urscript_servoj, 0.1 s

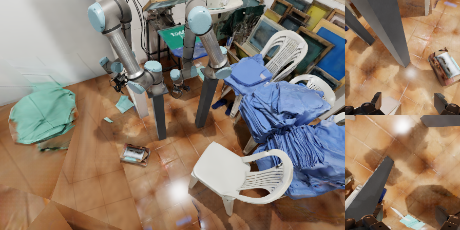R joints 165 -59 147 -161 -110 125, 22 7 -125, 26 -34 -90, 73 68 -5, 88. L joints 124 -67 144 -149 -98 3, 163 474 -105, -19 -30 -94, -54 82 -15, 88. Camera -914 440 999, 52 -19 -83, -34 -94 0
servoj([2.8798, -1.0322, 2.5692, -2.8146, -1.9121, 2.1737]) # right
rq_move(0) # right
servoj([2.1634, -1.1614, 2.5216, -2.6044, -1.7134, 0.0564]) # left
rq_move(0) # left

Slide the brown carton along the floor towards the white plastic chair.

servoj([2.9236, -0.9520, 2.5546, -2.8841, -1.8956, 2.2430]) # right
servoj([2.1950, -1.0789, 2.4979, -2.6494, -1.6982, 0.0672]) # left
